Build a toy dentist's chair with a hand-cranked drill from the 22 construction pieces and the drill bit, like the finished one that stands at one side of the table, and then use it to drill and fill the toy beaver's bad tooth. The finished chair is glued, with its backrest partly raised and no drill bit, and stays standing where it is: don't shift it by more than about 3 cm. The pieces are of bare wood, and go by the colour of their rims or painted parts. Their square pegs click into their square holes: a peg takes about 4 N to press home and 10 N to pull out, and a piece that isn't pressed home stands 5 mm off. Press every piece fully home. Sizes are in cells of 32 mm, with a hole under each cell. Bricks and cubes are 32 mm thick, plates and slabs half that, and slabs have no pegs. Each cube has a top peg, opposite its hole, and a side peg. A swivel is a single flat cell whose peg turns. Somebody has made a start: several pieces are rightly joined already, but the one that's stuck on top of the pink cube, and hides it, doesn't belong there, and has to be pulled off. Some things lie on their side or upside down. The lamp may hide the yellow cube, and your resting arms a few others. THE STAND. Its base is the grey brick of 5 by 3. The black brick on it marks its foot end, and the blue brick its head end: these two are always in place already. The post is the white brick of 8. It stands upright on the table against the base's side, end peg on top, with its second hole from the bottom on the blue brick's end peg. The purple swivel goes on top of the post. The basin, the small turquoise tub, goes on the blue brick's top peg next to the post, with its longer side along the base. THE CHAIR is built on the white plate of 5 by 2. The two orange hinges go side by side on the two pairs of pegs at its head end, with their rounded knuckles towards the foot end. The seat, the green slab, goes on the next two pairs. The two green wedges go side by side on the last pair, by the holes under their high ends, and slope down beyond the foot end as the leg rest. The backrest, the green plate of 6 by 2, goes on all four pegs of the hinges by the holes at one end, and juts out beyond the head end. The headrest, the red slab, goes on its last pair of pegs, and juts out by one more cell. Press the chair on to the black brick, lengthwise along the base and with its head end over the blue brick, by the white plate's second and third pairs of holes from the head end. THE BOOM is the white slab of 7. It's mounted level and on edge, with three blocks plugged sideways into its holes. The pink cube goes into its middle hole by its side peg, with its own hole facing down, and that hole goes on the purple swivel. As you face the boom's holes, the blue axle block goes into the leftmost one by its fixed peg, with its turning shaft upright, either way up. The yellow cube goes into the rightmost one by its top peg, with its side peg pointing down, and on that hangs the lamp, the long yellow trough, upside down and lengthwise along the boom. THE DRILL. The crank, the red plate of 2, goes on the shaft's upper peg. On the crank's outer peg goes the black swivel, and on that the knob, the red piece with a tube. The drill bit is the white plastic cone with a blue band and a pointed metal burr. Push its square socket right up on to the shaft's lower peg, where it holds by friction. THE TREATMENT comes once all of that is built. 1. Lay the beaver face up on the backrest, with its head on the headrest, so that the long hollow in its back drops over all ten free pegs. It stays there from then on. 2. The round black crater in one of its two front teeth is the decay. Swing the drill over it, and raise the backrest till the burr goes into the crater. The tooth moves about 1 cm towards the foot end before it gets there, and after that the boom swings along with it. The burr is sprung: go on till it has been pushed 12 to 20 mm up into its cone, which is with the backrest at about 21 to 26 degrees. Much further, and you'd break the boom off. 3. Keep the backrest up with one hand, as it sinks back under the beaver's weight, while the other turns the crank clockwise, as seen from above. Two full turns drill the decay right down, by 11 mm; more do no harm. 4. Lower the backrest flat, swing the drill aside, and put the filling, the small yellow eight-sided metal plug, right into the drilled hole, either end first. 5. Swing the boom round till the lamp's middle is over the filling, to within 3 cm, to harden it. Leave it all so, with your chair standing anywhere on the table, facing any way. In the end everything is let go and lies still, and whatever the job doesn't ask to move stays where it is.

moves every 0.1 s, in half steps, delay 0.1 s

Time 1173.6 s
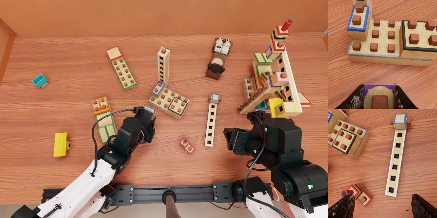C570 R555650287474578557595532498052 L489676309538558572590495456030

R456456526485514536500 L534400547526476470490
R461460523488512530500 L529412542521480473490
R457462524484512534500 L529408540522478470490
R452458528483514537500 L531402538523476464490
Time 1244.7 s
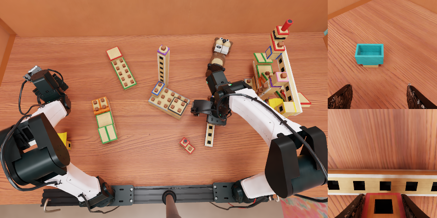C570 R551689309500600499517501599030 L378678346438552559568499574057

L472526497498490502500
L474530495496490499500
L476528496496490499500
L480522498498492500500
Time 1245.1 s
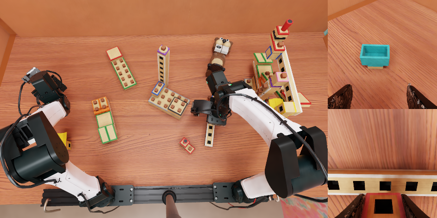C570 R551689309500600499517501599030 L375680345436551557566498575057

L484516501498492502500
L486516501498494502500
L487516502498494502500
L487516504
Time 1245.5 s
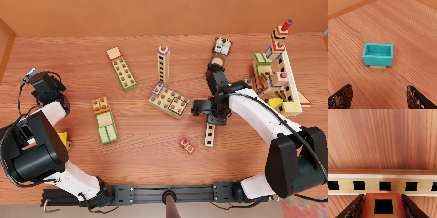C570 R551689309500600499517501599030 L375680345435551556565499576057

L487518502
L487518504
L487518504
L487518502
L487516504
L487516502
L487516504
L487516504
L487516504
L487516504
L487516504
L490514500
L494506499
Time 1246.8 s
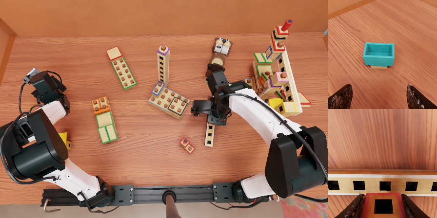C570 R551689309500600499517501599030 L374682345434552555564500577057

L496498501
L496498501
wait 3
R500506502
R499512504
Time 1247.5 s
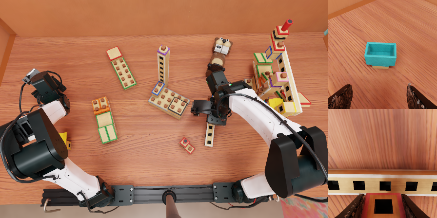C570 R551689309500600499517501599030 L373682345434551554563500577057

R499512504500500498490
R502514498
R502516498
R502512498
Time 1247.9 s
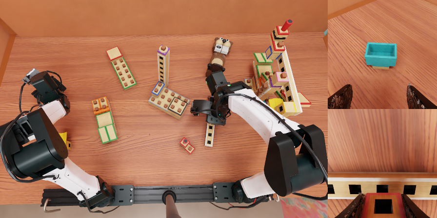C570 R550690310500600500517500599030 L373682345434551554563500577057

R502508498
hold
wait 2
R500506498
R499508496498500500490
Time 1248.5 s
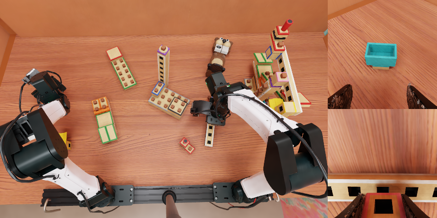C570 R551691310500600500517500599030 L373682345434551554563500577057

R499510496
R499510496
R498508498
R498506498
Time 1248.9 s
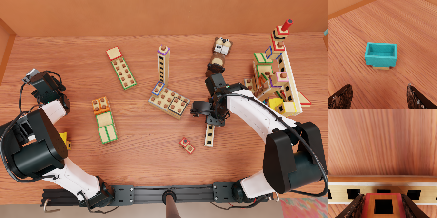C570 R551693310501600499517501598030 L373682345434551554563500577057

R497508495
R495508493498498502490
R499508496498500500490
R502510498498502498490
R498510498498502500490
R494510499500502502490
R493512497497498504490
R493512495497496504490
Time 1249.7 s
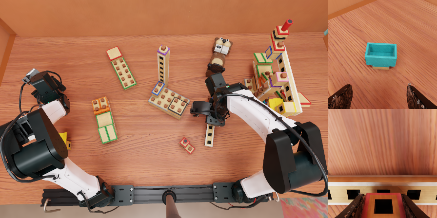C570 R551693310501600499518501598030 L373682345434551554563500577057

R497512495498496502490
R499512496498498500490
R498510498
R498510500
R498510500
R498510500
R498508502
R498510500
R498510502
R498508502
R498510500
R498510502
R493508503502496502490
R489508506501494504490
R487508506501494506490
R485508505503494507490
R485510505503494507490
R485510505501492506490
R485510503501496506490
R490512490493498505490
R494512487493498503490
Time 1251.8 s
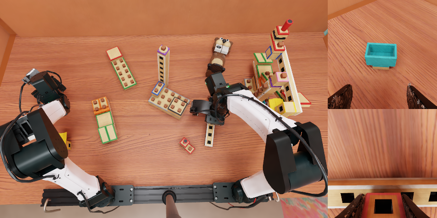C570 R550693311500600502518498598030 L373682345434551554563500577057

R497512485492498500490
R498514487494496501490
R498514489494492499490
R498514487494494501490
R496514487494496501490
R496514487492496500490
R496514487492496500490
R496514487494496501490
R496514487494496501490
R496514487492496500490
R496514487492496500490
R496514487494496501490
R496514487494496501490
R498504489494496501490
R498492491494498501490
R499482494496498499490
R498472502500500500490
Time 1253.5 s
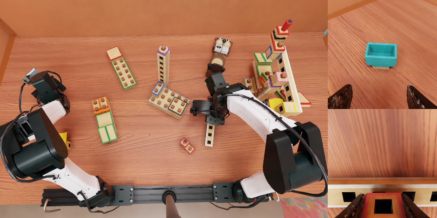C570 R551693310500600500518500598030 L373682345434551554563500577057

R495462513506500501490
R494452521510500502490
R494456523511500504490
R494460523511500504490
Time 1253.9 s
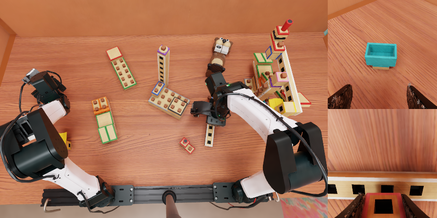C570 R551691309501600497518502598030 L373682345434551554563500577057

R494466521511500504490
R492468519511500504490
R492470519509500504490
R493470517509500504490
R492470519509500504490
R492470519509500504490
R492470519509500504490
R492470519509500504490
R493470517509500504490
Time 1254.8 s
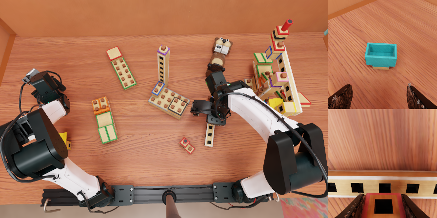C570 R551690310501600498518502598030 L373682345434551554563500577057

R495476515509500504490
R497484507506500501490
R497490504
R499492504
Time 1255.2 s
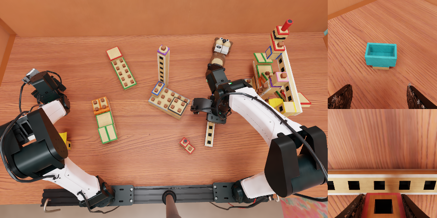C570 R550688311500600501518499598030 L373682345434551554563500577057

R499492506
R501502496498500500490
R502512490496500499490
R503520486492500499490
R504524480490498498490
R504530476488498498490
R505536474488498498490
R504534476488498498490
R503524486494498499490
R499518494
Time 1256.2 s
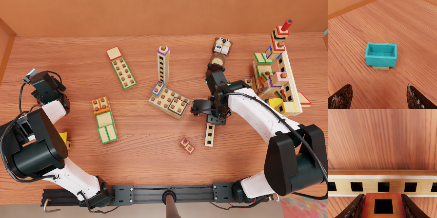C570 R551689310501600499518501598030 L373682345434551554563500577057

R498514498500498500490
R499514496
R500514492
R502514488
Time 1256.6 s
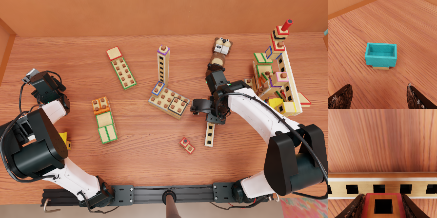C570 R550689311500600501518499598030 L373682345434551554563500577057

R502514488
R502514488
R502514488
R502516488
R502512490
R500510492
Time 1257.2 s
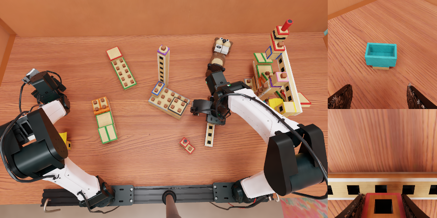C570 R551690310500600500518500598030 L373682345434551554563500577057

R499508494
R499508494
R499508494
R499508494
R499508494
R499508496
R499508494
R499506496
R499506496
R499506496
R499506496
R499506496
R499506496
R499506496
R499506496
R499504496
R498502498
hold
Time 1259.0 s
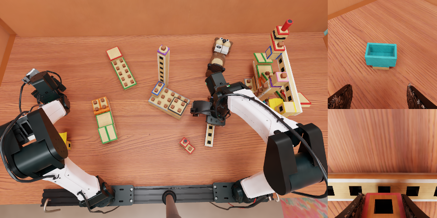C570 R551691310501600499518501598030 L373682345434551554563500577057

hold
R500506500
R500512498
R500514498498500500490
R501508496
hold
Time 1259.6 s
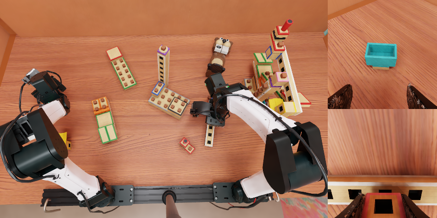C570 R551693309501600499518501598030 L373682345434551554563500577057

R500500502
R497498504
R497500504
R497500504
R497498504
R497498504
R499498504
R497498504
R497500504
R497500504
R498502502
R498504502
R498504502
R498504502
R497502504500498500490
R497502506
R497502506
R497502506
R497502506
R497502504
R497502506
R497502506
R497502504
R497502504
R497502506502500502490
R497502507
R497504506502498502490
R497506506
R499508504500500500490
R501508504500502500490
R497510506
R493510505501502504490
R493510503499500504490
R492512500499496506490
R495512503499498504490
R499512504500500502490
R497510506
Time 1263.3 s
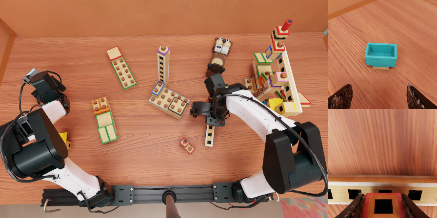C570 R551693309501600499517501599030 L373682345434551554563500577057

R497508507
R497508507
R497508507
R497508507
R497508507
R497508507
R497508507
R497508507
R497508507
R497498506
R497488506
R497480506
R497470506
R496460509
R495452515508500501490
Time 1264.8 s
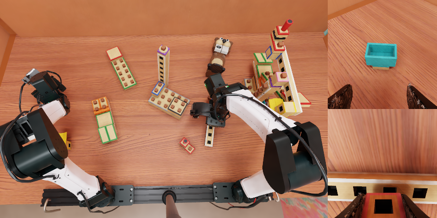C570 R551692308502600496517503599030 L373682345434551554563500577057

R494458519509500504490
R494464519509500504490
R494466519509500504490
R494468519511500504490
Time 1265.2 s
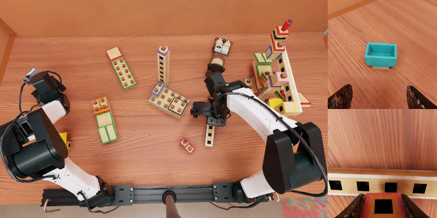C570 R551690308503600495517504599030 L373682345434551554563500577057

R494470519511500504490
R495470517509500504490
R495470515509500504490
R495470517511500504490
R495470517511500504490
R495470517509500504490
R495470515509500504490
R495470517511500504490
R495470517511500504490
R495470517509500504490
R495470515509500504490
R495470517511500504490
R495470517509500504490
R495470517509500504490
R495470517511500504490
R495470517511500504490
R495470517509500504490
R495472515509500504490
R495472517509500504490
R495472517509500504490
R495472517509500504490
R495470517511500504490
R495470517511500504490
R495474515509500504490
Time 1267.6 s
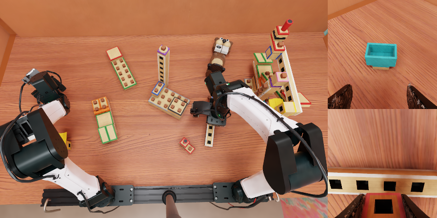C570 R551689308502600496517504599030 L373682345434551554563500577057

R495478513507500503490
R495480513508500501490
R495480513508500501490
R495480513507500503490
R497480514506500503490
R498480512506500501490
R498482512506500501490
R498484510506500501490
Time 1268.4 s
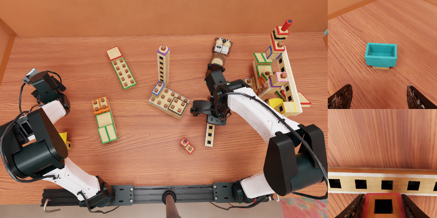C570 R551689309502600497516503599030 L373682345434551554563500577057

R498484510506500501490
R499494504504500501490
R502502500502500500490
R503508494498500500490
R503512493
R505518493
R505522493
R502516498500500500490
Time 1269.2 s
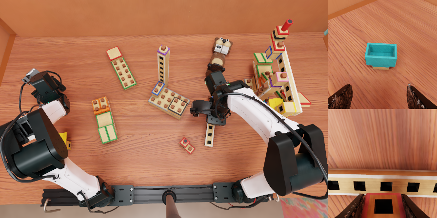C570 R551689309502600498516502599030 L373682345434551554563500577057

R502512502502502500490
R501508504502502500490
R502508498
R505508497
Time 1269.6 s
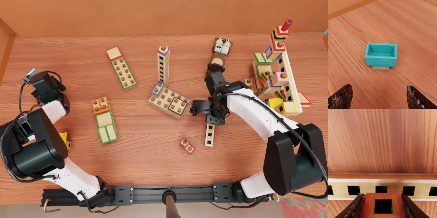C570 R550690310501600500516499599030 L373682345434551554563500577057

R505508495
R505508495
R505508495
R505508495
R505508495
R505508495
R503506496
R502502498
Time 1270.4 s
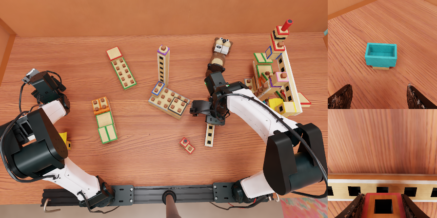C570 R550691310501600500516500599030 L373682345434551554563500578057

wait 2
R502508498
R505514497
R505518495498502498490
R505514495
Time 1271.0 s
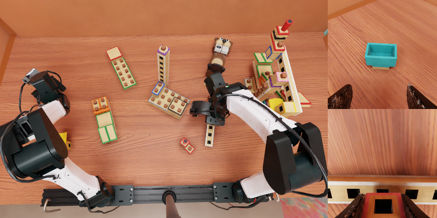C570 R550692310501600500516500599030 L373682345434551554563500578057

R505508497
R505508497
R502502500
R502498502502502500490
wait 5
